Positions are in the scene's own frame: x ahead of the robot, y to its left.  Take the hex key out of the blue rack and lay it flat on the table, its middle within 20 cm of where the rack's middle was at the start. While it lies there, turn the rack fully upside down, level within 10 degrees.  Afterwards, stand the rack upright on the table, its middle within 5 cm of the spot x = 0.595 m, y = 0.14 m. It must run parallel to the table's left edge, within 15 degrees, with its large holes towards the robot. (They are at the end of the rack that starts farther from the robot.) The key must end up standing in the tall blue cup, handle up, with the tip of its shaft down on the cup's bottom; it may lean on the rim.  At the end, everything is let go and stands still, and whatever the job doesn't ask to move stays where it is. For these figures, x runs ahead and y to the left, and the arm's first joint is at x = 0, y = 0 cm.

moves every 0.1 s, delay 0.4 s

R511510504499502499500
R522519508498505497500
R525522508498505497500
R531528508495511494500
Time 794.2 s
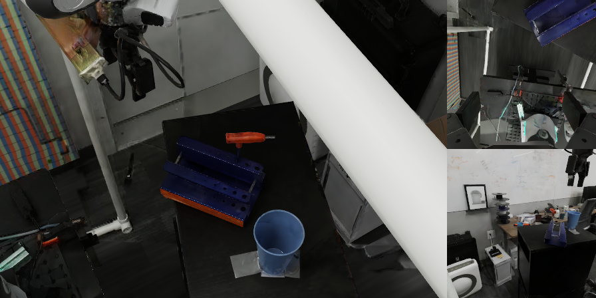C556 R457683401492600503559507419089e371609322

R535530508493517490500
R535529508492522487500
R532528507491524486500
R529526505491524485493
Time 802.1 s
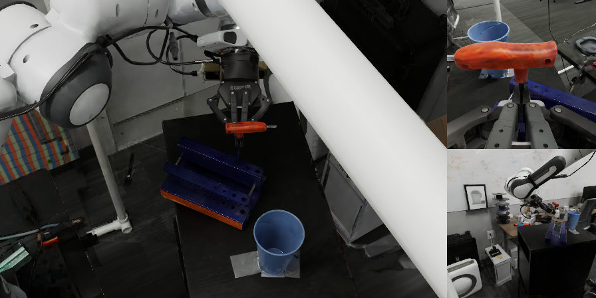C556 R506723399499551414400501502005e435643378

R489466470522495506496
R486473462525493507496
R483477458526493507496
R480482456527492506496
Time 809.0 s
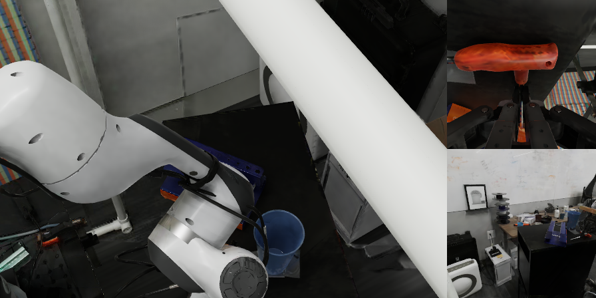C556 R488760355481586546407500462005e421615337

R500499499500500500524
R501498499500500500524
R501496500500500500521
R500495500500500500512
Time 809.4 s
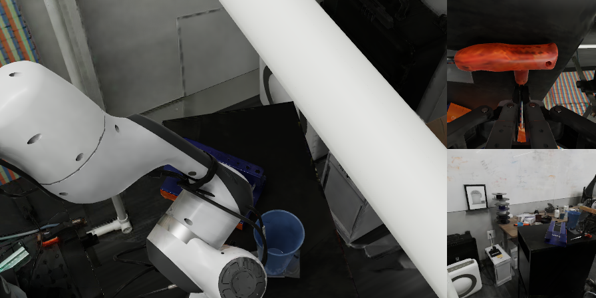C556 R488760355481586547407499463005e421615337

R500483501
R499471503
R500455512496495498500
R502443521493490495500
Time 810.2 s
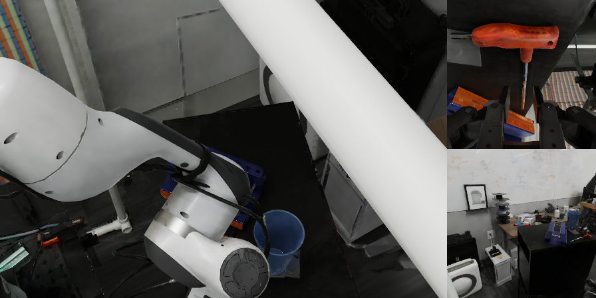C556 R489752356481587546409501459029e415613334

R508481542489486493500
R512488541489486492506
R514492542489486492506
R515494541490487492505
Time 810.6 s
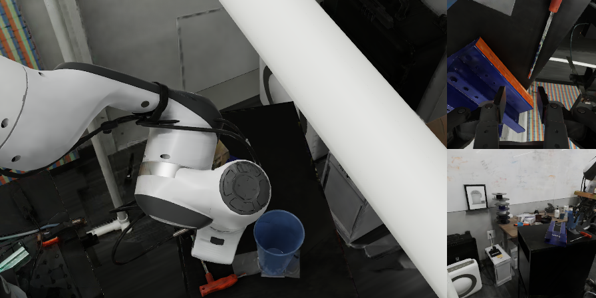C556 R489736369482592534418505443041e403609331

R516498545490486491500
R518502548489485490500
R518505543490487491500
R518510543490486491500
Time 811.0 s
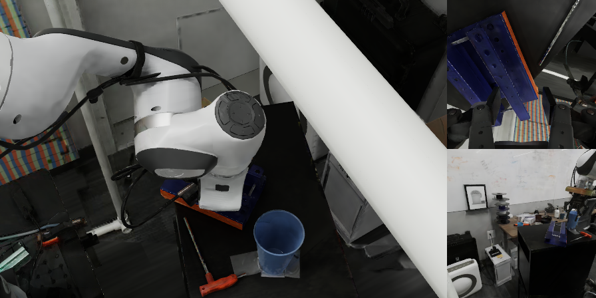C556 R490731380484596524429505430049e401609333

R518512539490486491500
R517514536490487492500
R515512529493491494500
R514515526495494495500
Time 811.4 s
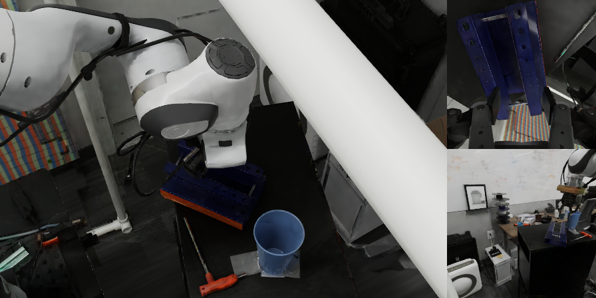C556 R491729391489598514441505419049e402609336

R513516522496496495500
R512517520496497496500
R511516520496497496500
R510515520497497497500
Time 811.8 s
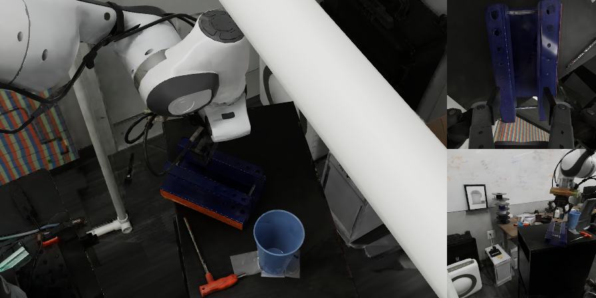C556 R493730399494600505452502412049e405610341

R510515520497497496500
R510515519497497496500
R509514519497498497500
R508512517498499497500
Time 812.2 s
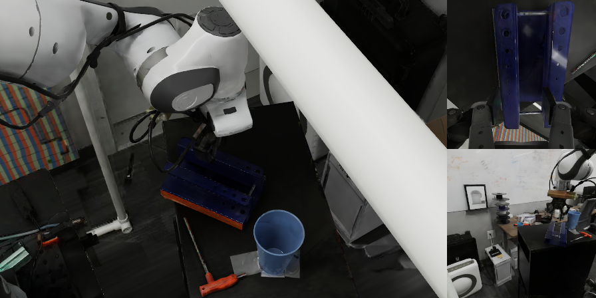C556 R494733401496600503456501410049e407611343

R508510516498499498500
R508508514
R508507513
R507507513
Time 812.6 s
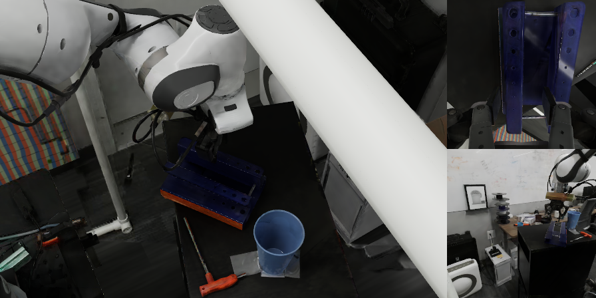C556 R495735403497600501458500409049e408612345

R506507512
R505507511
R504506508
R503504504
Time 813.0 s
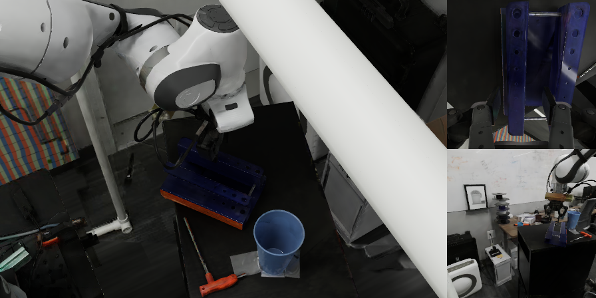C556 R495735403498600501459500409049e409612346

R502501501
hold
R500498498
R499498498
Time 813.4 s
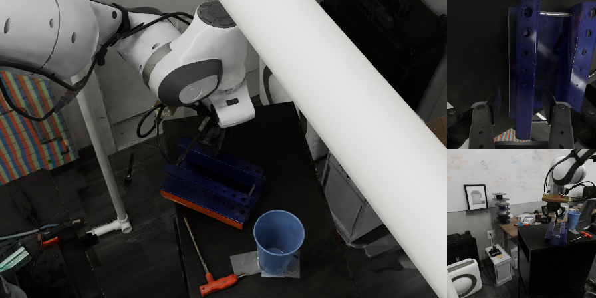C556 R497737406499600499459499409049e411613348

R499498498
R499498498
R499498498
R499498498
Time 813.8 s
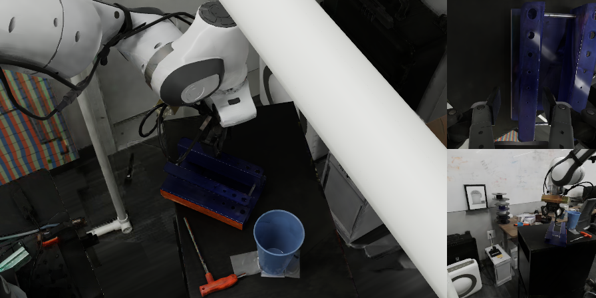C556 R497738407499600499459499409049e412614349

R499498498
R499498498
R499499498
R498500498
R498501498
R498501498
R497501498
R498501498
R498500499
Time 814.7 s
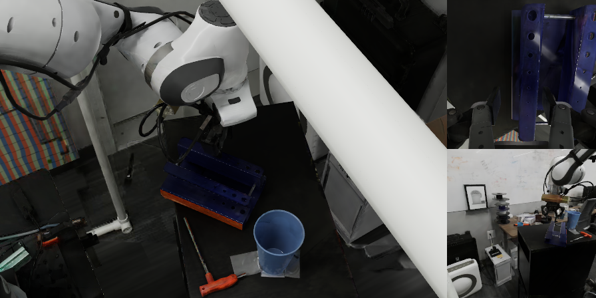C556 R497737407499600499459499409049e411613349

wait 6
R500512498500501500500
R501524496
R502530496500502499500
R504533498
R505528501
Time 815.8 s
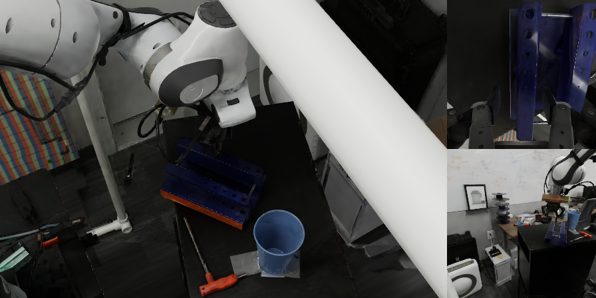C556 R497737406499600499459499409049e411613348

R506521502501502499500
R506514503
R506509504
R505507504501502500460
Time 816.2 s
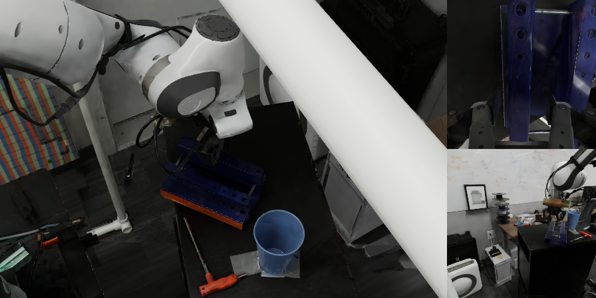C556 R496744404499600499458498409049e413614349

R505506505501502500460
R505506505501502500460
R505506505501502500466
R504506504501502500474
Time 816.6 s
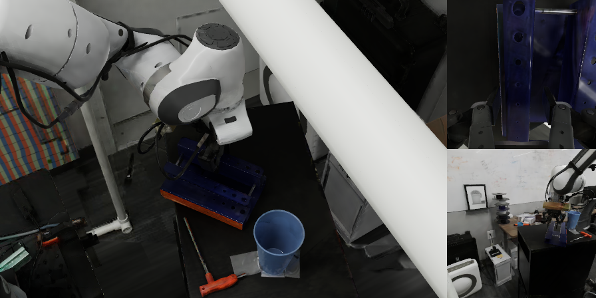C556 R496747404499600499458498409047e414615351

R504506504501502500474
R504506504501502500474
R504506504
R504506504
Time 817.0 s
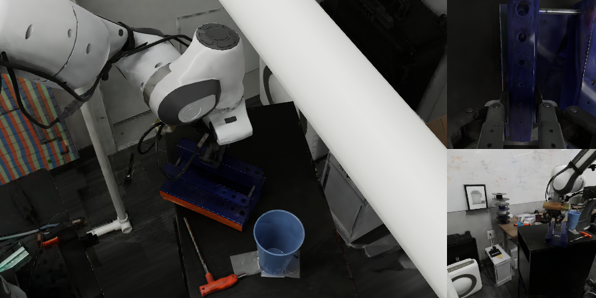C556 R496747404499600499458499409027e414615351

R503506504
R503506504
R503498504
R502490504
R502475503
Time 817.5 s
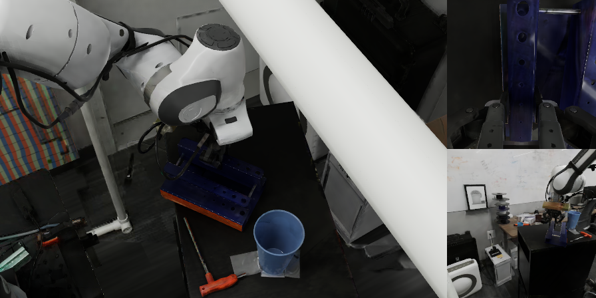C556 R497747404500600499457499410027e414615351

R502460503
R502446503
R500435501
R497444500
R496457498
R495472496
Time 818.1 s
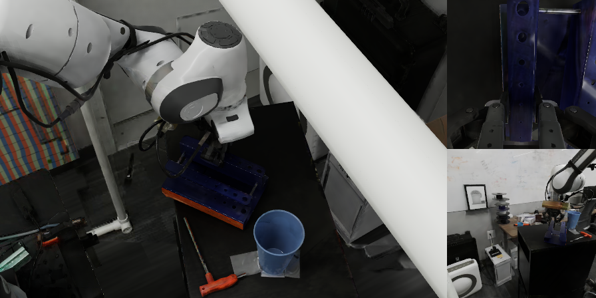C556 R498745405500600499456499410027e414615350

R495481496
R496484496
R496484496
R497484497
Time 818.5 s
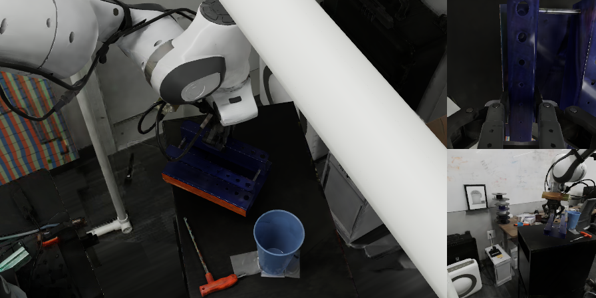C556 R498734406500600501456501410027e410613347

R498487498
R499491499
R500497500
hold
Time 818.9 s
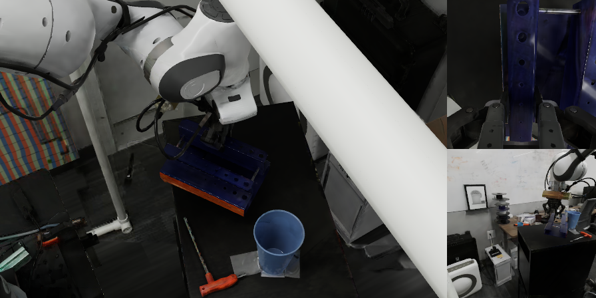C556 R498732405499600500456500410027e409612346

R500504501
R500504501
R500504500
R501504500
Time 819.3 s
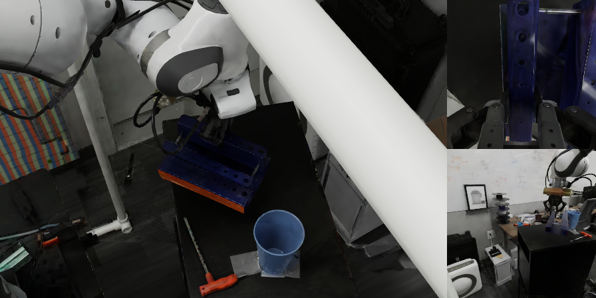C556 R497729405500600500456500410027e408611345

R501503500
R502491503494497499490
R503479505488494498490
R504472507482491498490
R505470510479490498490
R506473511476489498490
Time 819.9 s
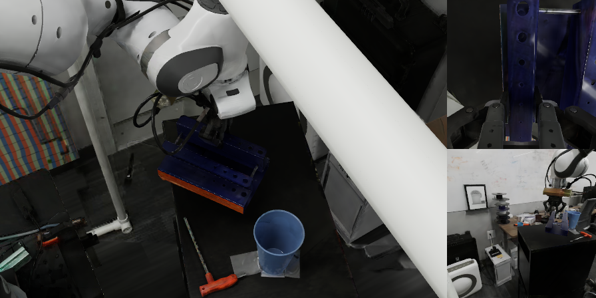C556 R497729405499600499457499410027e408612345

R507477510475489499490
R508480509474489500490
R508480509474489501490
R509480509474489502490
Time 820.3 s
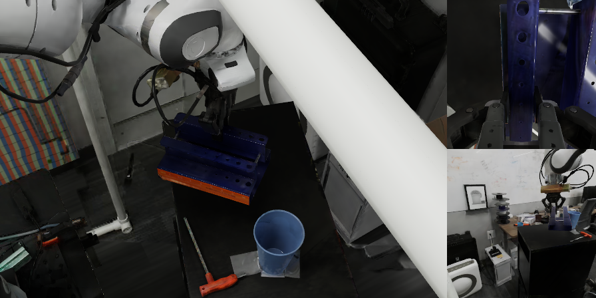C556 R497722405502598481465483408027e408612347

R509479509473489503490
R508479508473488504490
R508479508472488506490
R507479508472488507490
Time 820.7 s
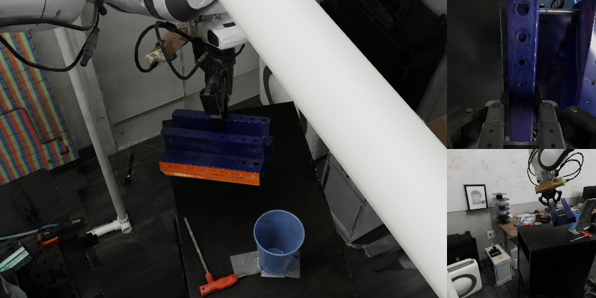C556 R497715405507590457474460412027e411615355

R507478508472489508490
R507478508472490509490
R507478508472490509490
R506478508471491510490
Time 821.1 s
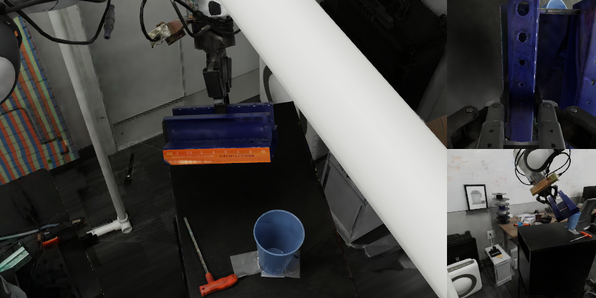C556 R498708405510576435482437424027e416621365

R505478508471492510490
R505478508471493511490
R505478507470494511490
R505477506470496512490
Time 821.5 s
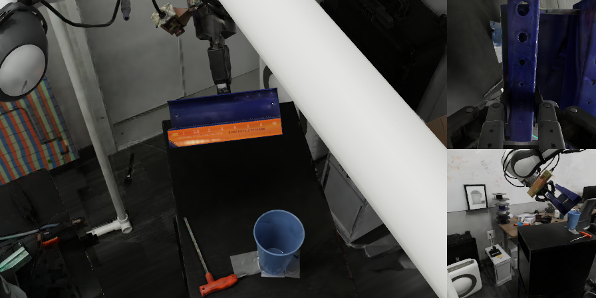C556 R500701406513556418492419443027e419629375

R504477506470497512490
R504477506470498512490
R503476506470498512490
R502476506470499512490
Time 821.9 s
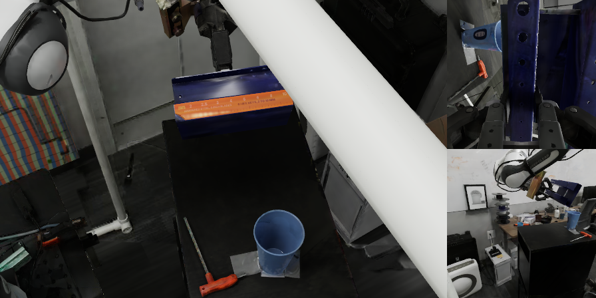C556 R501694406515533407501406467027e421638384

R501475505470500512490
R501475505470502512490
R501475504469503512490
R501475504469504511490
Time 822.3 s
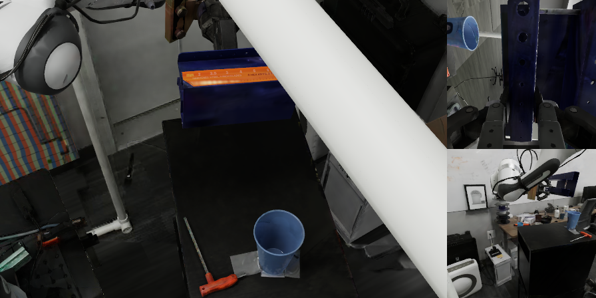C556 R502687406515507401510401494027e422647391

R501475503469504511490
R500475502469505511490
R500474500468506511490
R500473499468507511490
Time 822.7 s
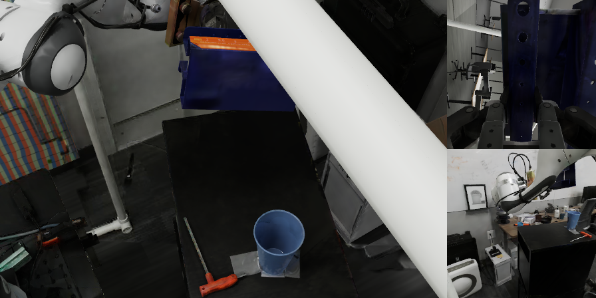C556 R503680406515481403518404521027e422653395

R500473499468508510490
R499473498468509510490
R499474498468510510490
R499474498468511509490
